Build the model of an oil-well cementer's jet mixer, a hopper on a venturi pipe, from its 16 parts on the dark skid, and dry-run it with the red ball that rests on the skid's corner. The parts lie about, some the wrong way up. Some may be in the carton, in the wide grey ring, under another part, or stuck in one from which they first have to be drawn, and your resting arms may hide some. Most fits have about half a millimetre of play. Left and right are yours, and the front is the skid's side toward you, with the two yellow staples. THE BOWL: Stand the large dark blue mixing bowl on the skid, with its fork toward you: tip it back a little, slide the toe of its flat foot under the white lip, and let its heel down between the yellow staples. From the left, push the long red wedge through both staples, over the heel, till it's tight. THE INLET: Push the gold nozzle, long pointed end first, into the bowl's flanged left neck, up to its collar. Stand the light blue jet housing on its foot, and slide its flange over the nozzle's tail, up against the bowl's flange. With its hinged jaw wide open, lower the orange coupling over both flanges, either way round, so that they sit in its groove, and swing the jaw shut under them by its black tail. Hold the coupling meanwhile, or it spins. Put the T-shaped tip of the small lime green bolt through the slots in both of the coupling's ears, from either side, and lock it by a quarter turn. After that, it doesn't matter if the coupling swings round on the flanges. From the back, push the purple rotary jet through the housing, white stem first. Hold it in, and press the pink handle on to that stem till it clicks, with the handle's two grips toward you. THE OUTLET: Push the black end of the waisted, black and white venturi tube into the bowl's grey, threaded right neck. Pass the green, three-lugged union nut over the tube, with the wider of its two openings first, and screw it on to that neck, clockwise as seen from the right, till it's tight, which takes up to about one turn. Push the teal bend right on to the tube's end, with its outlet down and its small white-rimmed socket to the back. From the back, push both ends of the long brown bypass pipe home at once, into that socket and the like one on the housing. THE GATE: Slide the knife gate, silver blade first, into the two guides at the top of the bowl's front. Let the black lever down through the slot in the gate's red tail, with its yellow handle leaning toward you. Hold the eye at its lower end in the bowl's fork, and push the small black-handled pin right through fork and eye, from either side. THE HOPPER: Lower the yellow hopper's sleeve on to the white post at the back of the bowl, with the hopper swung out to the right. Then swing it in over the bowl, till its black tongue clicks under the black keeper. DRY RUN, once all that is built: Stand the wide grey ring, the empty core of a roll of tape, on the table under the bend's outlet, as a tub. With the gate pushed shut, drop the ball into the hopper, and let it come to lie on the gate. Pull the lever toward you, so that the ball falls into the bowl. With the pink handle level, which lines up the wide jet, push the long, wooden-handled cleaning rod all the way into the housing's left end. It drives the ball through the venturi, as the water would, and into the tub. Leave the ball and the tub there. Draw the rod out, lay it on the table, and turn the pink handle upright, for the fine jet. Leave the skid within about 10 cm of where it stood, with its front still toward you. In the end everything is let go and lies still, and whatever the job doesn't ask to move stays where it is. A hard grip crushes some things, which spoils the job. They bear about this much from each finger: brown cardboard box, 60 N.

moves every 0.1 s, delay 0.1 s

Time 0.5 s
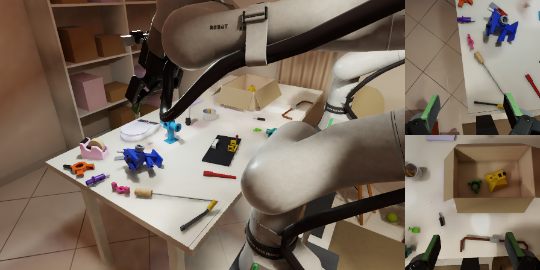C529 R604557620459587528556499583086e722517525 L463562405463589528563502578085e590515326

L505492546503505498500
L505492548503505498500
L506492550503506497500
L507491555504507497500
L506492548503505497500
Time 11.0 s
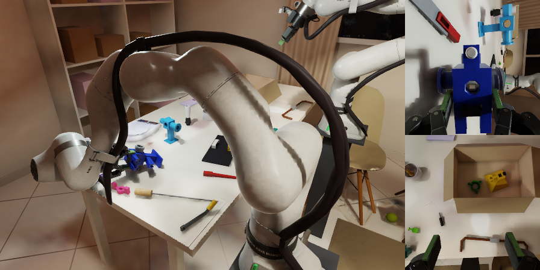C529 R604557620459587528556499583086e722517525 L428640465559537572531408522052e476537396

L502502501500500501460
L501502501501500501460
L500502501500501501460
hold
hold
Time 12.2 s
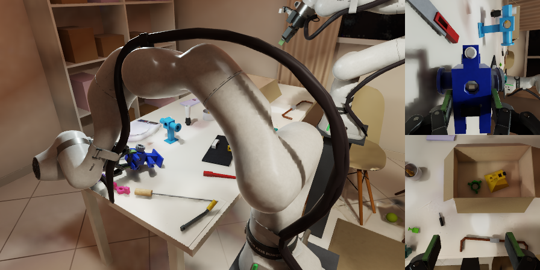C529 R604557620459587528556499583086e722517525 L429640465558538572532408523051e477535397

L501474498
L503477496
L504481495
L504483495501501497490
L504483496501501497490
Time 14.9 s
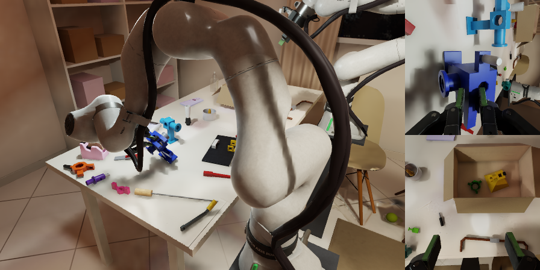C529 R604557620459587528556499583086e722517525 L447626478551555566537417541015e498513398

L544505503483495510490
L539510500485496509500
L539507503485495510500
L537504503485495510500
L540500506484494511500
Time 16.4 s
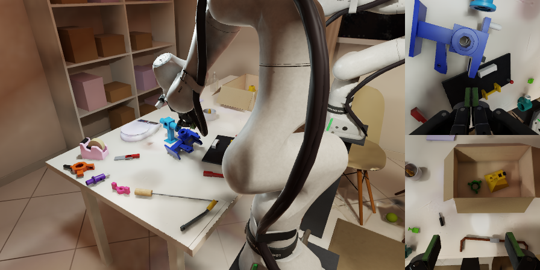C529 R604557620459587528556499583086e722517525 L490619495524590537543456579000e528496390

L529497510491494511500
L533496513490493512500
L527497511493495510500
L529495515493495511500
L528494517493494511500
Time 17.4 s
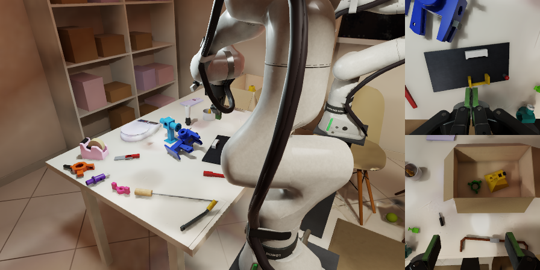C529 R604557620459587528556499583086e722517525 L516613504500599516537485592000e537495390

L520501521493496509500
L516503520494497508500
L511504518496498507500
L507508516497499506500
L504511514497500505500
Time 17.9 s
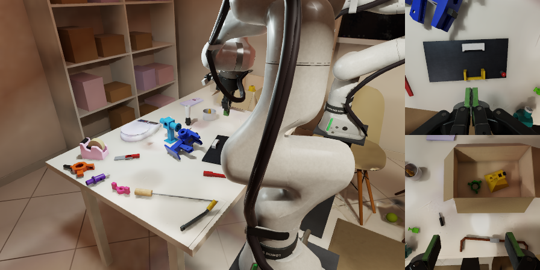C529 R604557620459587528556499583086e722517525 L524611507493599509533494594000e540497393

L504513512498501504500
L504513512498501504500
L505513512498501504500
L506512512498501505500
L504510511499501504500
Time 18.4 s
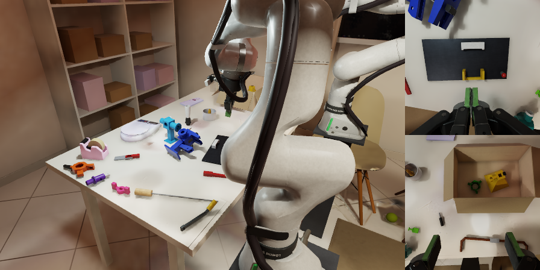C529 R604557620459587528556499583086e722517525 L526613509491599505531498595000e541498397

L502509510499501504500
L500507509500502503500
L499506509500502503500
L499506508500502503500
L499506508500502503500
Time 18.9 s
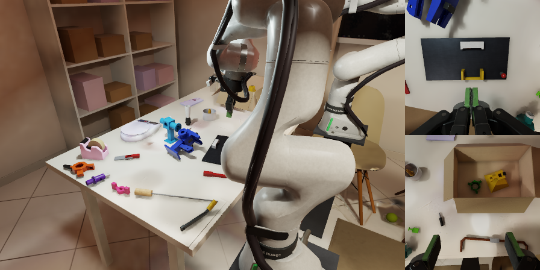C529 R604557620459587528556499583086e722517525 L527614510489599504531499595000e542499398

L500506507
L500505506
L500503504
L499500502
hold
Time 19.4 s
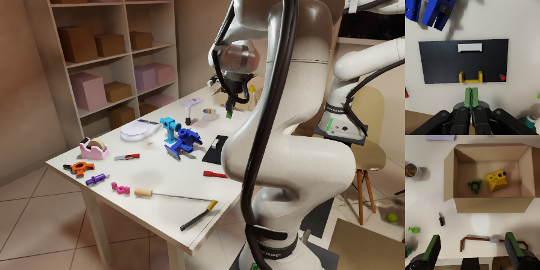C529 R604557620459587528556499583086e722517525 L527616511487599504532501595000e543500400

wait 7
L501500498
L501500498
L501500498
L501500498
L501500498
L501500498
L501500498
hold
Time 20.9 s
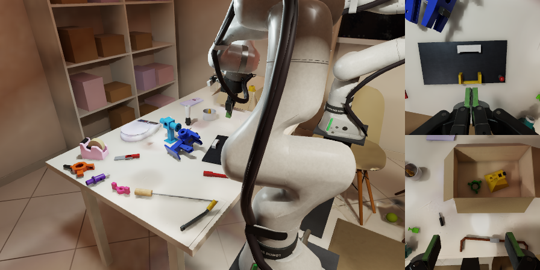C529 R604557620459587528556499583086e722517525 L526616512487599505532500595000e543500400

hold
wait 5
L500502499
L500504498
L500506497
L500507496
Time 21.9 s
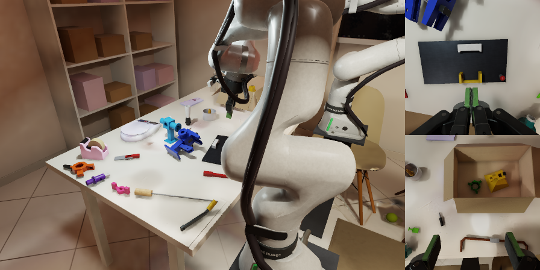C529 R604557620459587528556499583086e722517525 L527616511487599505532500595000e543500400

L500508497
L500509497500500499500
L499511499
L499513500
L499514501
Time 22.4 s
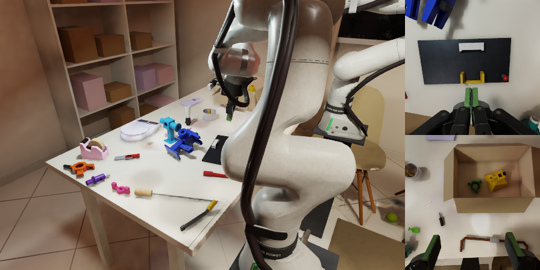C529 R604557620459587528556499583086e722517525 L527618510487599505532500595000e543500400

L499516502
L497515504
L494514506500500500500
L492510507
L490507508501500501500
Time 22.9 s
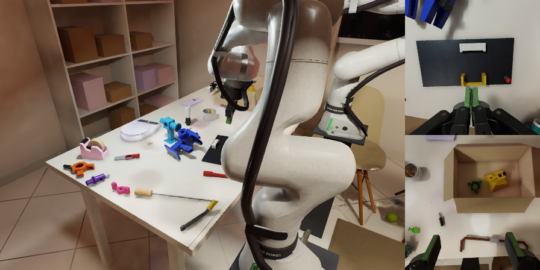C529 R604557620459587528556499583086e722517525 L527622509487599505532499595000e543501401

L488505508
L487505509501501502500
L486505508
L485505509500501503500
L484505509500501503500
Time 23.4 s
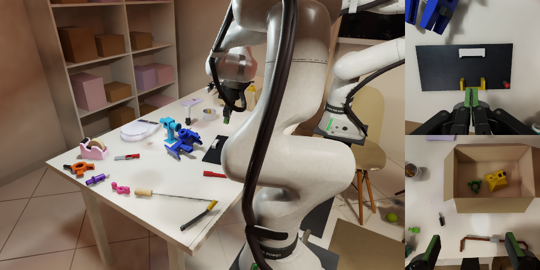C529 R604557620459587528556499583086e722517525 L524622510486599507532498595000e543501402

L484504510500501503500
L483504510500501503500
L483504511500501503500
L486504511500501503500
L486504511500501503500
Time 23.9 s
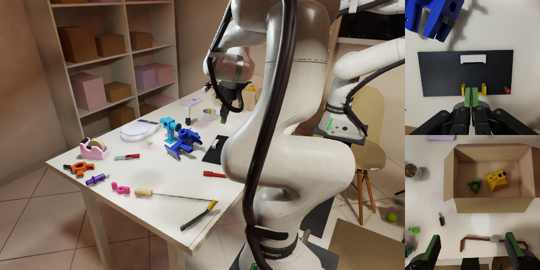C529 R604557620459587528556499583086e722517525 L520622511485599508532498595000e542501402

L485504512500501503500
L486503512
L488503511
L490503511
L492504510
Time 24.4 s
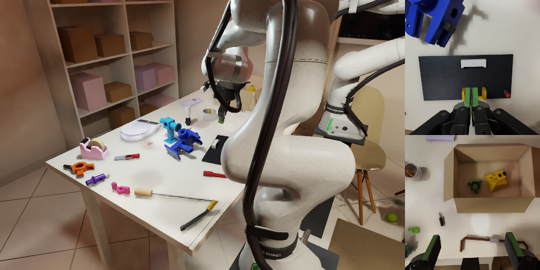C529 R604557620459587528556499583086e722517525 L518622511484598508532497595000e542502402

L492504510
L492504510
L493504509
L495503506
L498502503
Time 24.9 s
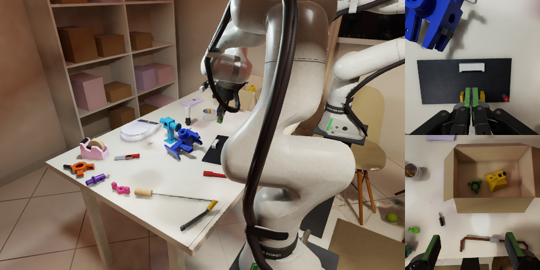C529 R604557620459587528556499583086e722517525 L517623513482598508531498595000e542503404

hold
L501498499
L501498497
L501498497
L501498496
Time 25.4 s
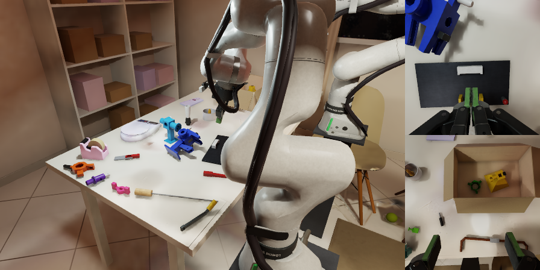C529 R604557620459587528556499583086e722517525 L516624515482598508533498595000e542504405

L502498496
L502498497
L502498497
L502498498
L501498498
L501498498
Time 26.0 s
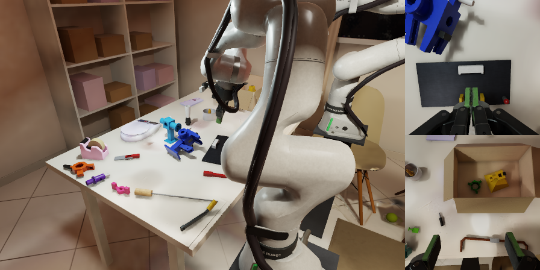C529 R604557620459587528556499583086e722517525 L516624514482598508533499594000e542504405

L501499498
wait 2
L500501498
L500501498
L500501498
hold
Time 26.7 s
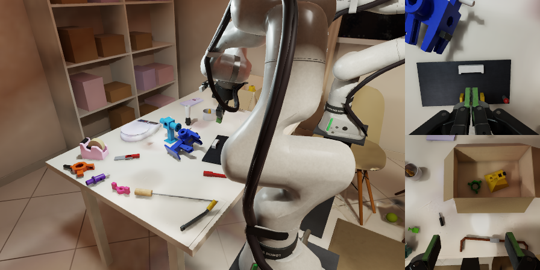C529 R604557620459587528556499583086e722517525 L516623514482598508533499595000e542503405

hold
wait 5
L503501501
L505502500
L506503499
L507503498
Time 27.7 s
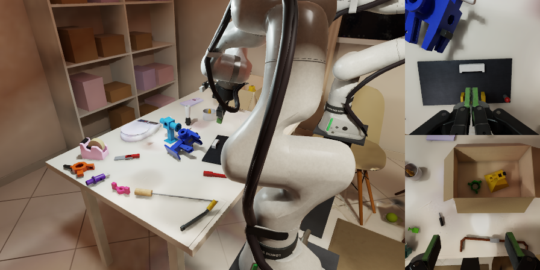C529 R604557620459587528556499583086e722517525 L517623513482598507533499594000e542503405

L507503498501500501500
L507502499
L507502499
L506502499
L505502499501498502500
